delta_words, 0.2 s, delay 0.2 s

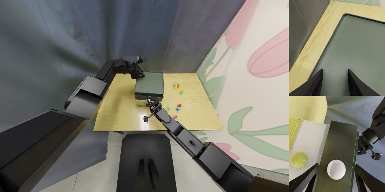R 33 492 243, -57 12 81, -17 -98 2, 59. L -12 446 445, 75 62 23, 29 1 -96, 40. Base. Camera 672, 0 87 49, 100 0 0

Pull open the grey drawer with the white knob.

R right 0 close 43 L right 2 down 9 near 6 tipnear 1 tipleft 1 B500500500
